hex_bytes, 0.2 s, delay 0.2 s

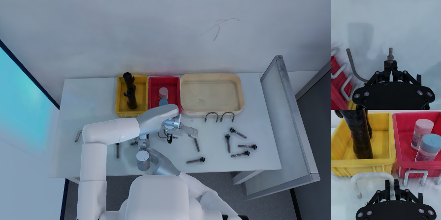R -110 1189 493, -3 41 91, 100 0 3, 8. L 28 1197 417, 4 100 4, -18 4 -98, 5. Camera 1262, 0 90 43, 100 0 0

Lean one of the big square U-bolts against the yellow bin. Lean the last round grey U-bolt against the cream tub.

7DA7FB8A2804801803FFF7E97F68D38077F4802FFF
